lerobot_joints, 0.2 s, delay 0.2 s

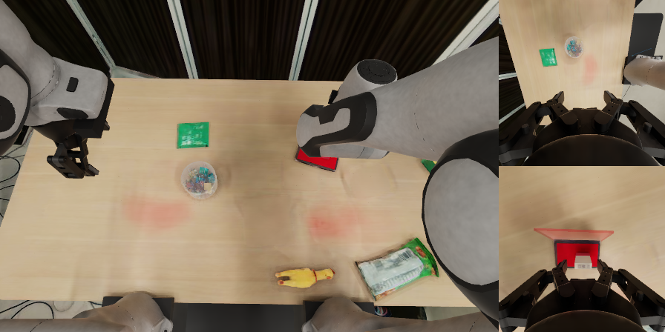R joints 6 13 -5 -144 4 158 -31, 463 -242 66, 0 0 -100, -28 -96 0, 64. L joints 1 -40 0 -153 1 112 46, 330 261 320, -2 1 -100, -100 0 2, 85. Camera 116 -22 793, 37 0 -93, 2 -100 1
{"right_j1.pos": 6.4, "right_j2.pos": 13.2, "right_j3.pos": -5.3, "right_j4.pos": -144.4, "right_j5.pos": 3.7, "right_j6.pos": 157.5, "right_j7.pos": -30.8, "right_grip.pos": 75, "left_j1.pos": 1.1, "left_j2.pos": -40.0, "left_j3.pos": 0.2, "left_j4.pos": -152.7, "left_j5.pos": 1.0, "left_j6.pos": 111.7, "left_j7.pos": 46.1, "left_grip.pos": 100}

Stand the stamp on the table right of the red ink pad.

{"right_j1.pos": 6.1, "right_j2.pos": 15.0, "right_j3.pos": -4.9, "right_j4.pos": -144.0, "right_j5.pos": 4.2, "right_j6.pos": 159.0, "right_j7.pos": -31.2, "right_grip.pos": 71, "left_j1.pos": 1.1, "left_j2.pos": -40.0, "left_j3.pos": 0.2, "left_j4.pos": -152.7, "left_j5.pos": 1.0, "left_j6.pos": 111.7, "left_j7.pos": 46.1, "left_grip.pos": 100}
